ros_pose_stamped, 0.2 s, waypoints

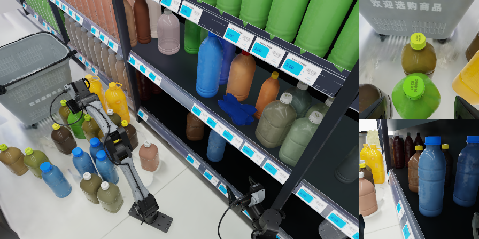R 174 -89 285, 67 74 5, 74 -67 1, 98. L 262 784 270, 18 78 -59, 97 -24 -1, 62. Camera -344 -78 1197, 59 28 -75, 42 -91 0
right_pose: {position: {x: 0.1744, y: -0.0894, z: 0.2853}, orientation: {x: -0.630, y: -0.281, z: -0.663, w: 0.291}}
right_gripper: {position: 0.0978}
left_pose: {position: {x: 0.2624, y: 0.7837, z: 0.2701}, orientation: {x: -0.703, y: -0.549, z: -0.352, w: 0.282}}
left_gripper: {position: 0.0621}

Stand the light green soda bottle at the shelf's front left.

right_pose: {position: {x: 0.1742, y: -0.0893, z: 0.2854}, orientation: {x: -0.629, y: -0.281, z: -0.663, w: 0.291}}
right_gripper: {position: 0.0980}
left_pose: {position: {x: 0.2572, y: 0.7875, z: 0.2557}, orientation: {x: -0.701, y: -0.563, z: -0.339, w: 0.276}}
left_gripper: {position: 0.0623}
